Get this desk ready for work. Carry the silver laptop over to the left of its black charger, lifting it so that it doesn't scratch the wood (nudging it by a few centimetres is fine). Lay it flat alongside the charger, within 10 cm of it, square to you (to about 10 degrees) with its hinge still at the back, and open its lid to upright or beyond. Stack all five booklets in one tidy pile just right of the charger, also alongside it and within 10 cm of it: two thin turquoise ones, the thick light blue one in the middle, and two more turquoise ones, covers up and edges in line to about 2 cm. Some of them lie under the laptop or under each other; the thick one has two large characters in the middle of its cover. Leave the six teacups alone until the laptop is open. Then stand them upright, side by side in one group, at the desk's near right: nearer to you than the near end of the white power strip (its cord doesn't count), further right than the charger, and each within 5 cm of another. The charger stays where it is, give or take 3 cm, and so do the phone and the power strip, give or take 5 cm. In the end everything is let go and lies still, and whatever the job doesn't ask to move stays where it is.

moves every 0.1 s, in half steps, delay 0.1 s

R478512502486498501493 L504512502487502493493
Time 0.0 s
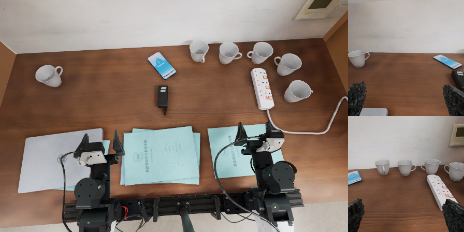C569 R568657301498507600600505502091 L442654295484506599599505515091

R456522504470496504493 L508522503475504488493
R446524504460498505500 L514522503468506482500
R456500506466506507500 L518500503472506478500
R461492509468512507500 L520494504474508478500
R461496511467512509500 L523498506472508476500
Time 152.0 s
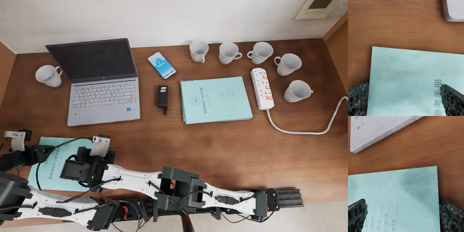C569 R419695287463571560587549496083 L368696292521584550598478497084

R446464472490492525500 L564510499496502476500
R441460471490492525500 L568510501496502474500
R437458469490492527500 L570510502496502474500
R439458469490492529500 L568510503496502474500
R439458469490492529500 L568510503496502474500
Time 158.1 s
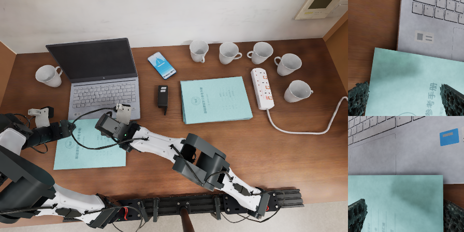C569 R438695314456576549588547506084 L388691312513588546596478516084

R494494496 L506492502
R498490496503500508500 L500498496506506496500
R500488496505500514500 L491504493511510493500
R502490494499498508500 L494504495509510485500
R500492494492498501500 L490500497506508479500
R498494496488496497500 L486504501502506476500
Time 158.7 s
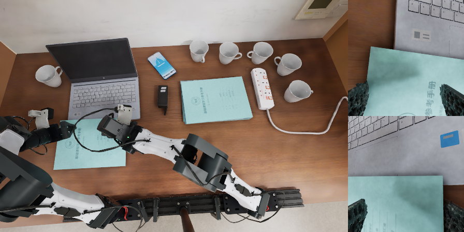C569 R438695314454573551586550507084 L388692311521585548595470512084

R492490497486496497500 L486508503500504474500
R486490499488496501500 L494512502498502480500
R480490504490496505500 L502516502499502484500
R472484500491496509500 L514518503499504488500
R465480495491494513500 L524518502499504488500
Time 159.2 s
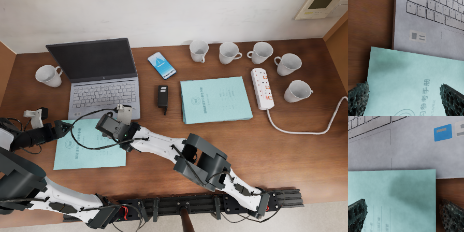C569 R440695312458578546590544506084 L387690312532582548590458512084

R455472488491492517500 L532518503499504486500
R451468484491492519500 L543518505499504484500
R449464484494492521500 L548518504500506480500
R453464486493492519500 L550518504500506480500
R448462482494492521500 L555518506500506480500
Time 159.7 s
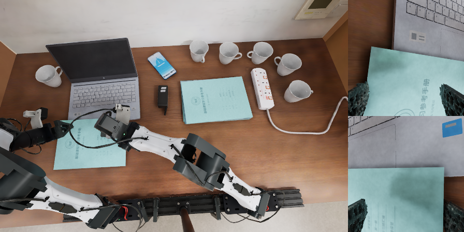C569 R438695312456579544589546506084 L387690312532582548590458512084

R444458480494490523500 L557518507500506478500
R440456477494490523500 L563518507500506476500
R436454473492488525500 L565518509502506476500
R431452471492488527500 L569518508502508474500
R429450468492486527500 L571518508500508474500
R429450468492486527500 L567518509500508474500
R429448468492486527500 L563518507498508476500
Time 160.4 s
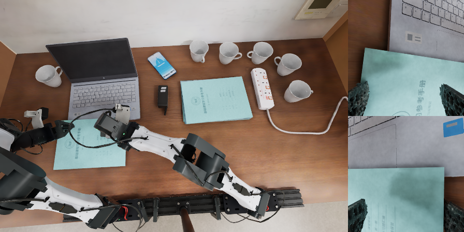C569 R438695312456579543589546506084 L389690312534580550589456511084

R431450469492486527500 L561518505498508478500
R431450467492486527500 L559520505498506478500
R431450467492486527500 L557520505496506478500
R431450467492486527500 L556520503496506478500
R431450467492486527500 L556520503496508480500
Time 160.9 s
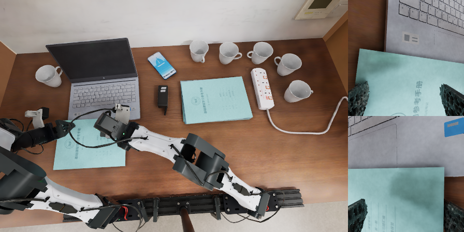C569 R438695312456579543589546506084 L390690312535579550588455511084

R431450467492486527500 L554520504496508480500
R450460476496492520500 L542510499495508486500
R467470485497498514500 L528498496495508492500
R483480489499504510500 L513490491494508498500
R500488498500510504500 L493480491495506508500
R498488496500508504500 L486482495499506510500
R498488494498506504500 L468482499501504512500
R498488494498504504500 L456482500503504512500
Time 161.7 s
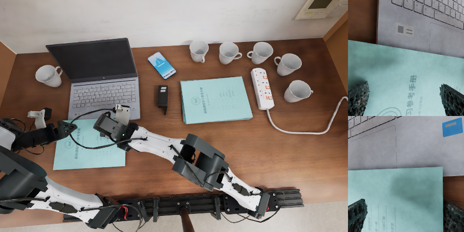C569 R438695312457578545589546504084 L392689310538581545588453511084

R498488496 L458482505503504510500
R498488496 L460492501505502508500
R498488496 L462498501504502506500
R500490496 L462498501504502506500
R500488494 L468494503504502506500
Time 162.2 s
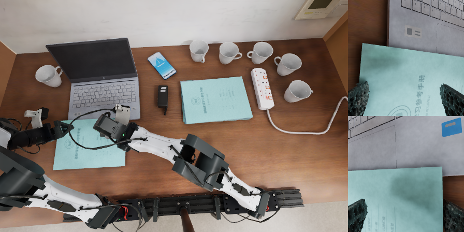C569 R438695312457578545589546504084 L388690311538581544588454510084

R498490494 L472500500505502508500
R498490496 L474506500505500508500
R498490496 L474512500505500508500
R498490494 L476516500503500508500
R498490494 L480516498502500506500
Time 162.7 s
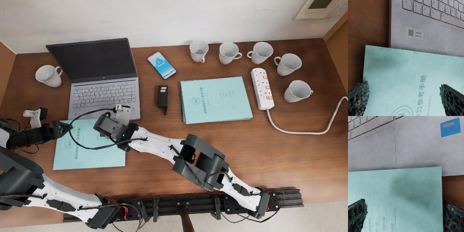C569 R438695312457578546588547503084 L387690311538581545588454509084

R498490496 L480516498
R496490496 L482516497
R496490496 L482516495
R496490496 L482516495
R496490496 L482516497
R496490498 L482516497
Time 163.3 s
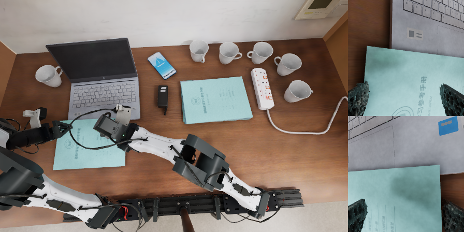C569 R438695311457578545588547502084 L387690311537581545588454509083

R496490498 L482516497
R496490500 L482516497
R496490500 L482516495
R496490502 L482516495
R496492502 L482516495
R496490502 L482516497
R496492502 L482516497
R496492502 L482516497
R496492502 L482516495
R498492502 L482516497
R498492502 L482516497
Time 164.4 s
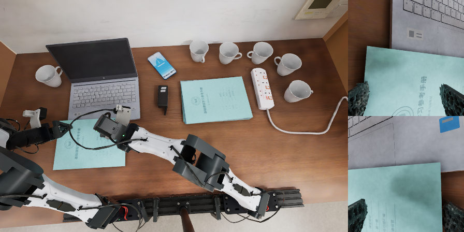C569 R438695311457579544588547502084 L387690311537581545588454509083

R498492502 L482516497
R498494504 L482516495
R498494504 L482516495
R498494504 L482516495
R498494504 L482516495
R498494504 L482516497
R498494504 L482516497
R498494504 L488498497
R498494504 L494482496
R498494504 L486476497500502506500
R498494504 L478472498500502506500
R498494504 L476472500503502508500
R498494504 L472476504505500510500
R498494504 L478482502505500508500
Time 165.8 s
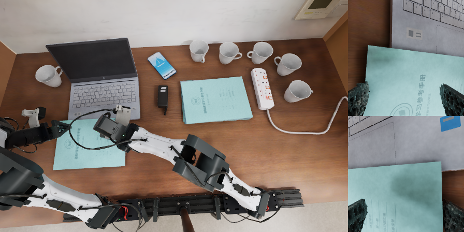C569 R438695311457579544588547502084 L387688311537582544589454509083

R498494504 L480482502504500506500
R498494504 L480482502504500506500
R498494502 L480482504504500506500
R498494502 L484484503504500506500
R500494502 L492490501
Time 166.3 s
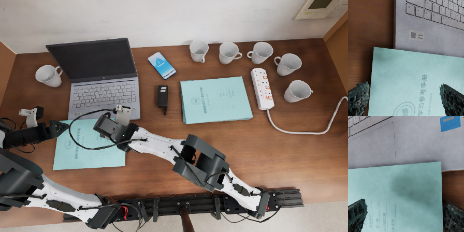C569 R438695311457579544588547502084 L385687311536582545589456509083

R498496502 L498494500
R498496502 L498494500
R498496502 L498494502
R498496502 L498494502
R498496502 L498494502
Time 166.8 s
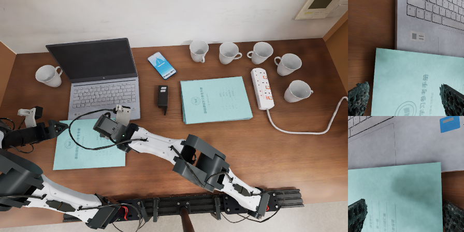C569 R438695311457579545588547502084 L384687311535582545590457509083

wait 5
R500502500 L498508500
R500502500500500498500 L498518498
R502504500 L498524498
R500504500 L500530496500498500500
R502508500 L504536496
R502508500 L509538491
